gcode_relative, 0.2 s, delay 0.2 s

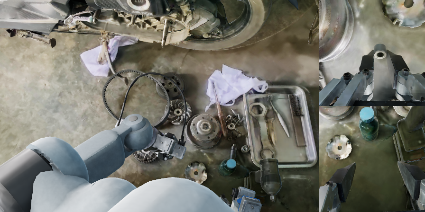R 290 -54 175, 41 22 -88, 47 -88 0, 60. L 310 173 37, 32 -34 -88, -91 -36 -19, 17. Camera 74 48 1208, 25 24 -94, 69 -73 0

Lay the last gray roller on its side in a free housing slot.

T1 G91 G1 X0.0 Y0.0 Z0.0 A0.0 B0.0 C0.0 S60.2
T2 G91 G1 X4.8 Y-2.3 Z-0.8 A-6.7 B-1.0 C4.6 S0.0
